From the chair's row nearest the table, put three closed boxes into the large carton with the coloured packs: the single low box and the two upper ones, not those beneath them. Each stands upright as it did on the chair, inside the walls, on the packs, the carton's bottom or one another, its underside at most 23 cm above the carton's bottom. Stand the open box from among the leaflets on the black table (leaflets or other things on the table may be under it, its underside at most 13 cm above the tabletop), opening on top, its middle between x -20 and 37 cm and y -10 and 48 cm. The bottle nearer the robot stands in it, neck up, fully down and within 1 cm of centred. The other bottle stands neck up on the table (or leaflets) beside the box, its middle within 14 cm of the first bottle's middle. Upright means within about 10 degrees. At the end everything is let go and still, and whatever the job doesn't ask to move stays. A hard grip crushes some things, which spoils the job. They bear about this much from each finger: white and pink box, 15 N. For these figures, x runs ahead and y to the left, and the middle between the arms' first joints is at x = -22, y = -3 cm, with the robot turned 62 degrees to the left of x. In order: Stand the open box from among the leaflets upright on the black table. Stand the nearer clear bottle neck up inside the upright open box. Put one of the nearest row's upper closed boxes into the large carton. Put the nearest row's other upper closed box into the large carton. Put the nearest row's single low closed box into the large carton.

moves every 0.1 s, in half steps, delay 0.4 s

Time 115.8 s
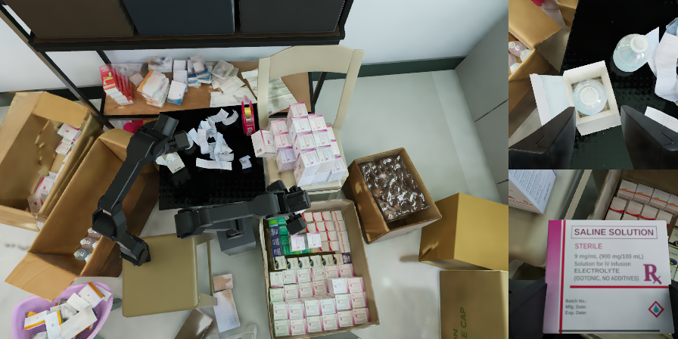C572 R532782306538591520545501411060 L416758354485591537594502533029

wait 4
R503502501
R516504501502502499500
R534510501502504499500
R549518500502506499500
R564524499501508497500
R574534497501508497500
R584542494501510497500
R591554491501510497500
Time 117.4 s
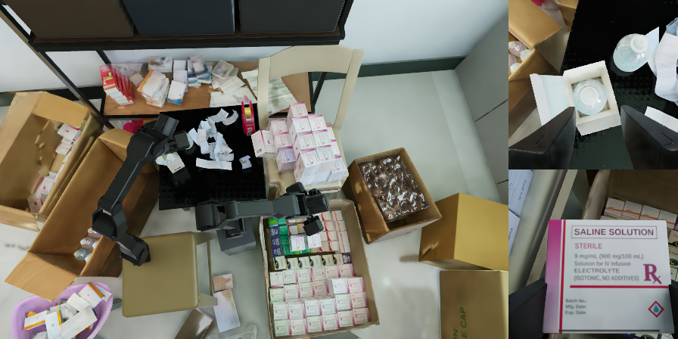C572 R554792306541589518537502407060 L416758354485591537594502533029

R576604469503514496500
R566608467502512495500
R554614464501512497500
R542614463501512497500
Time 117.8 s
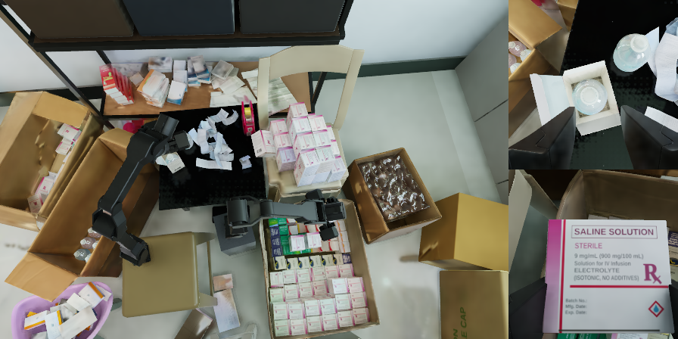C572 R572810301544588516529502404060 L416758354485591537594502533029

R530612465501512497500
R518606464501512497500
R509598469501510497500
R501588470501510497500
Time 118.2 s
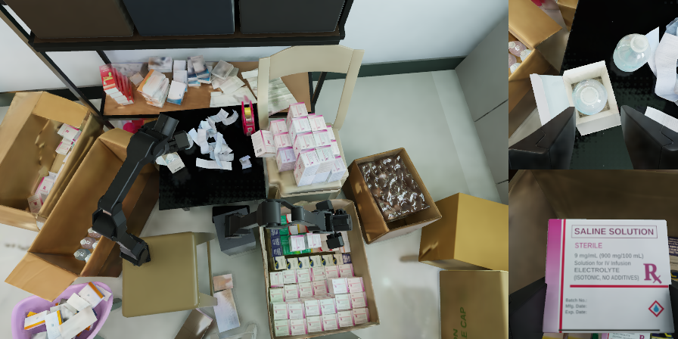C572 R583833295547587513521503402060 L416758354485591537594502533029

R497574475501508497500
R495560480501506497500
R494544487
R496524493502504499500
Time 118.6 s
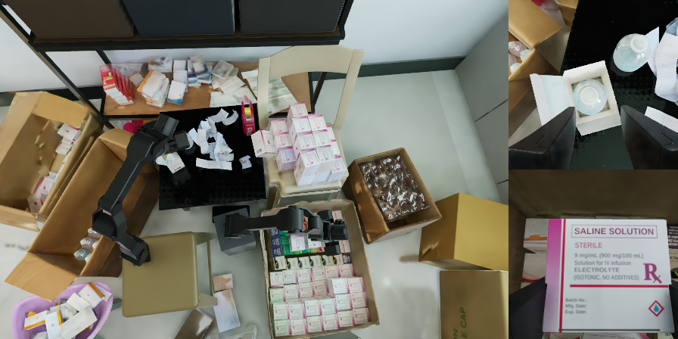C572 R585853289549586510514503401060 L416758354485591537594502533029

R498510496
hold
hold
hold
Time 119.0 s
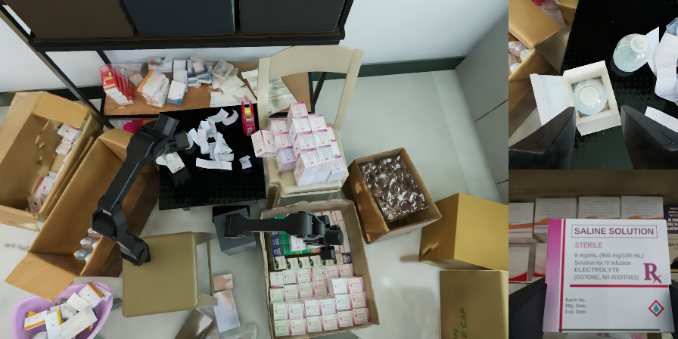C572 R584862286551586508510504401060 L416758354485591537594502533029

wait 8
R500512500
R498522501
R500526500499498498500
R500516500
R502508499
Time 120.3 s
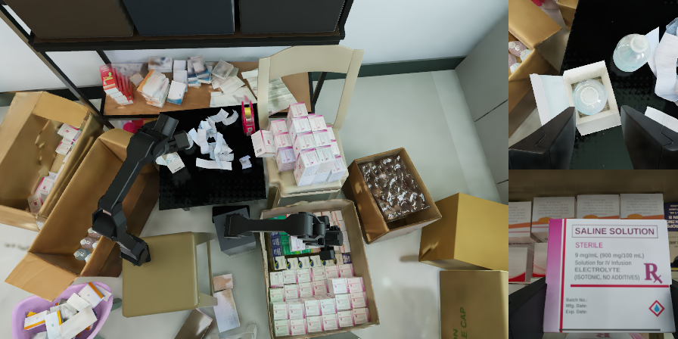C572 R584863286551586508510504401060 L416758354485591537594502533029

R503506501
R503508501
R502508499
R500504500500500500509
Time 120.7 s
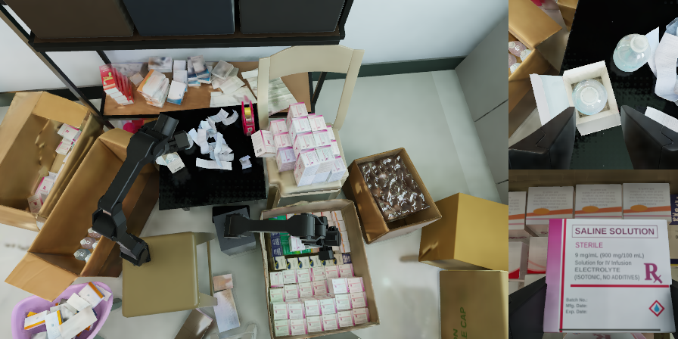C572 R583867286551586509510504401060 L416758354485591537594502533029

R501502502500500500509
R500502500498500501516
R502500499500500500510
R500488500500500500505
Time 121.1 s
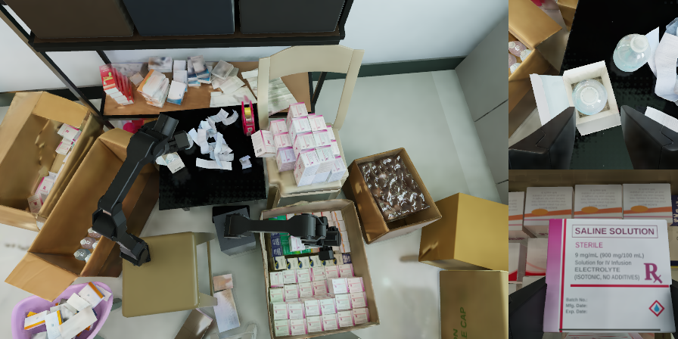C572 R584867286552585509510504401063 L416758354485591537594502533029

R502474499
R498470501
R498472501
R498472501
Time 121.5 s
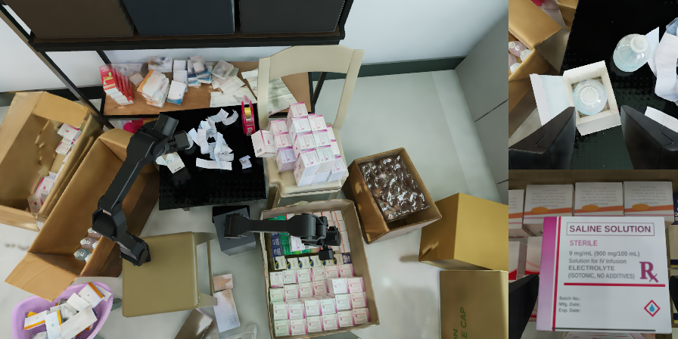C572 R584866286552585508510503401078 L416758354485591537594502533029

R498472501
R497484499
R498496501
hold
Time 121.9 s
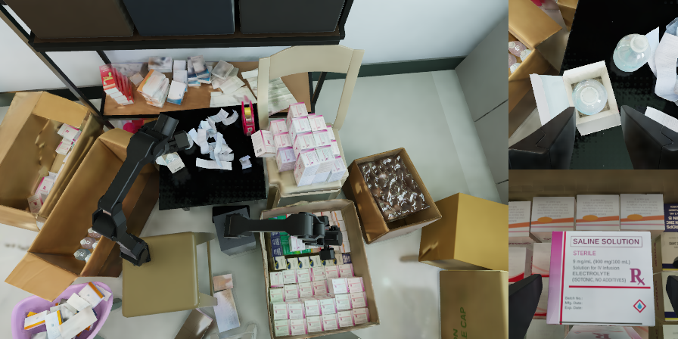C572 R584860286552585508510503401078 L416758354485591537594502533029

hold
hold
R502486499
R506454499
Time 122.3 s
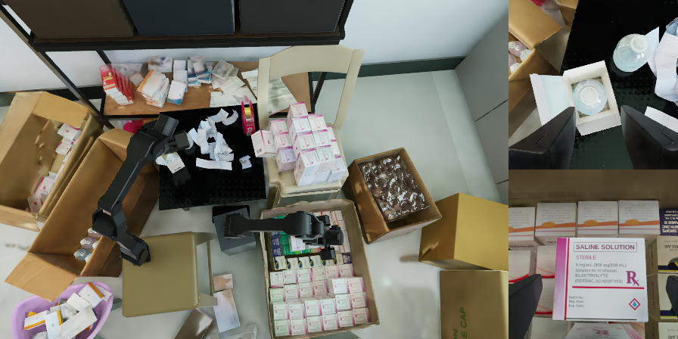C572 R584859286552585508510503401078 L416758354485591537594502533029

R509412500
R506384499
R497378499
R490396503
R487434502
R494472501
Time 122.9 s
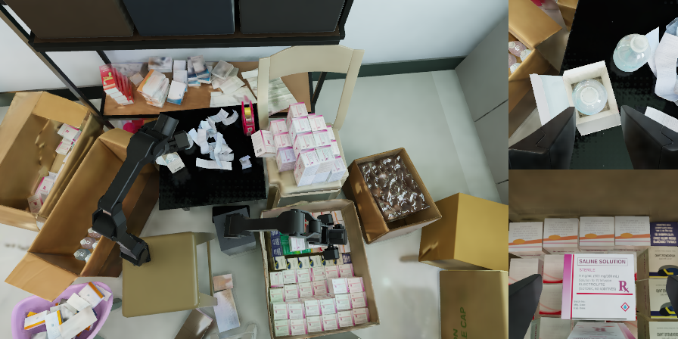C572 R586841286552585508510503401078 L416758354485591537594502533029

R497494499
hold
hold
hold
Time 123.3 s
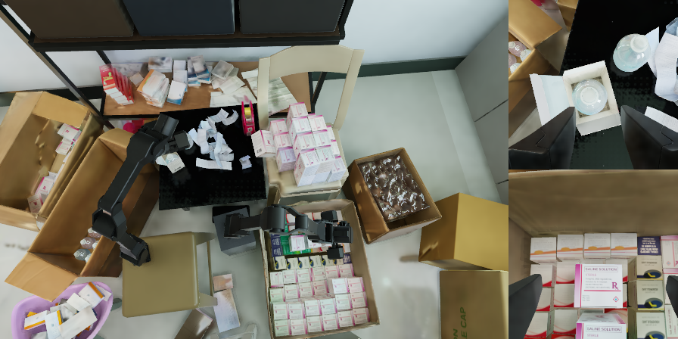C572 R585829286552585508510503401078 L416758354485591537594502533029

hold
hold
hold
hold
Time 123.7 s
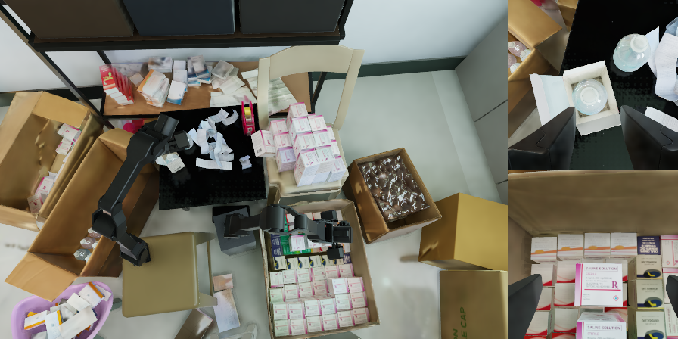C572 R585829286552585508510503401078 L416758354485591537594502533029

hold
hold
hold
hold
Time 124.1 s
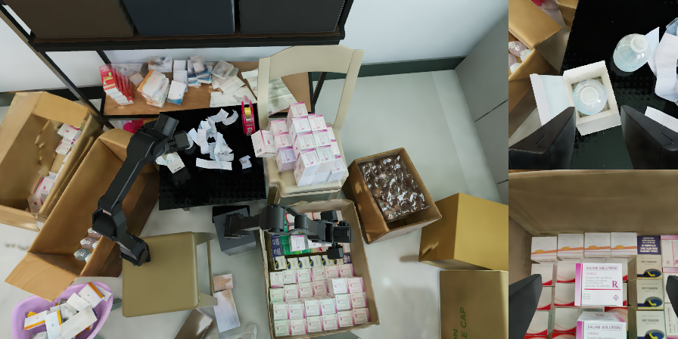C572 R585829286552585508510503401078 L416758354485591537594502533029

hold
hold
hold
hold
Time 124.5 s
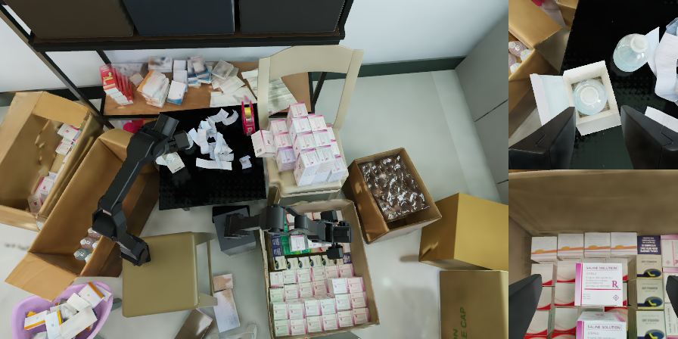C572 R585829286552585508510503401078 L416758354485591537594502533029

done
